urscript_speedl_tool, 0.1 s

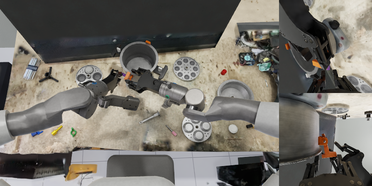R -32 684 314, -81 34 48, -49 6 -87, 41. L -81 701 321, 33 71 62, -34 71 -62, 18. Camera 849, 0 94 34, 100 0 0

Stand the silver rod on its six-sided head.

speedl(in_tool([0.002, -0.001, -0.032, 0.00, 0.00, 0.00]), a=5) # right
rq_move(109) # right
speedl(in_tool([0.000, 0.000, 0.000, 0.00, 0.00, 0.00]), a=5) # left
rq_move(197) # left
